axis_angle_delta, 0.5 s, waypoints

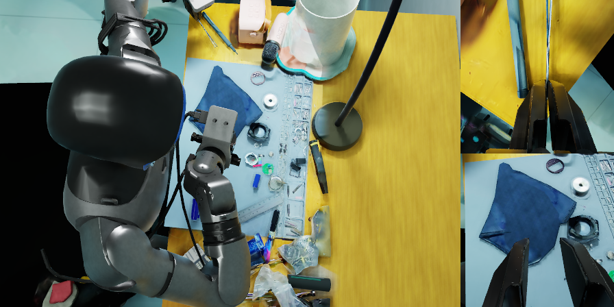R 136 118 95, 15 73 -67, 98 -20 0, 25. L 52 417 22, 22 -30 -93, -82 -57 -1, 2. Camera 165 -155 915, -2 27 -96, 100 6 0

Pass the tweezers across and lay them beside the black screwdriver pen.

right position: 0.0 0.0 0.0; rotation: 0.47 -0.64 0.61 0.1; gripper: 2.6
left position: -0.6 0.0 -0.7; rotation: 0.17 0.97 -0.15 1.5; gripper: 2.3
